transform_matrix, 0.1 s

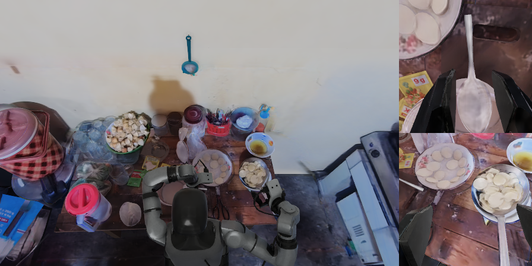R 168 -281 250, 75 33 -58, 38 -93 -4, 80. L 240 -8 112, 9 -16 -98, -99 -9 -8, 34. Camera -166 -8 1190, 55 -2 -83, -3 -100 1
right matrix: 0.547 0.375 0.749 0.168 0.190 -0.926 0.326 -0.281 0.816 -0.036 -0.578 0.250; gripper: 0.080
left matrix: 0.078 -0.993 0.092 0.240 -0.983 -0.092 -0.160 -0.008 0.167 -0.078 -0.983 0.112; gripper: 0.034

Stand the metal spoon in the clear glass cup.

left matrix: 0.053 -0.990 0.127 0.245 -0.991 -0.068 -0.114 -0.011 0.122 -0.120 -0.985 0.116
